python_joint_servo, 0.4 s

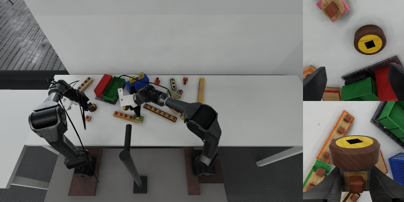R joints 51 106 -81 7 41 -63, 286 71 141, 27 42 -87, 90 22 39, 31. L joints 20 98 -63 -26 59 -98, 327 325 85, 17 -30 -94, 78 62 -6, 76. Camera -175 -37 889, 54 0 -84, 0 -100 0
right.servo_j([0.887, 1.849, -1.416, 0.119, 0.711, -1.095])
right.gripper.move(0.031)
left.servo_j([0.347, 1.707, -1.093, -0.451, 1.023, -1.712])
left.gripper.move(0.076)

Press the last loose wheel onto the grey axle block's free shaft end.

right.gripper.move(0.000)
left.servo_j([0.351, 1.732, -1.114, -0.378, 0.956, -1.724])
